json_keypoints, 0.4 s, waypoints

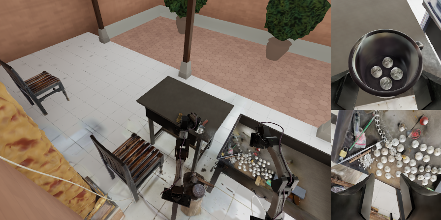R 453 -154 240, 59 6 -81, 8 -100 -1, 42. L 619 302 146, 84 -51 -18, -52 -85 1, 76. Camera -433 259 1379, 66 21 -72, 30 -95 0
{"right": {"points": [382.5, -161.0, 336.2, 450.7, -122.9, 240.0, 455.8, -184.9, 239.1]}, "left": {"points": [518.5, 363.6, 168.3, 593.8, 260.8, 146.4, 644.2, 343.1, 145.8]}}

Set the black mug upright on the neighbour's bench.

{"right": {"points": [382.5, -161.0, 336.3, 450.8, -123.0, 240.2, 455.9, -184.7, 239.3]}, "left": {"points": [541.8, 399.2, 129.1, 638.7, 326.7, 106.3, 660.8, 377.6, 106.0]}}
